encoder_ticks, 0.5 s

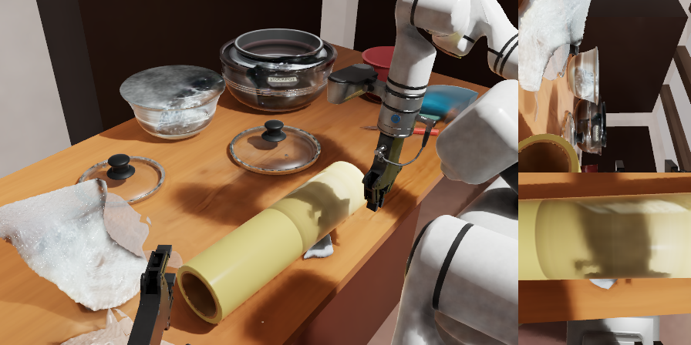R joints 89 75 -110 -103 -78 -109 276, 242 -58 120, 5 8 -100, 2 -100 -7, 13. L joints 3 -92 45 69 56 100 -190, 328 313 174, 65 -76 0, 0 0 100, 45. Camera -81 572 630, 57 -61 -55, -73 -68 0
3059,2903,800,879,1162,809,5186,13,2087,1002,2557,2833,2690,3187,-111,45

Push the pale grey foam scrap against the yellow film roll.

done
